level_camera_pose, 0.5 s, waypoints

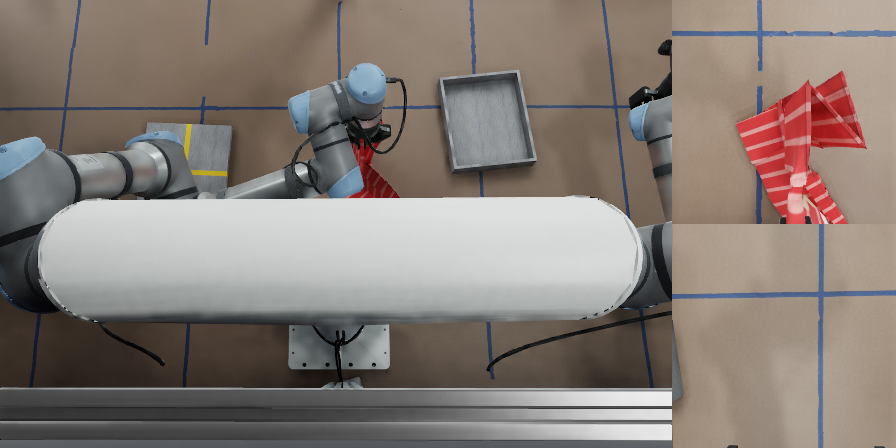R 753 1352 617, -2 100 -6, 100 2 -2, 89. L 48 1350 542, 0 100 0, 100 0 0, 12. Camera 1602, -1 97 24, 100 1 0
R688838404498600494600502498089 L512838385500600500600500500012

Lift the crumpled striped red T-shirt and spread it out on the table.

L544848390500600500600500494000
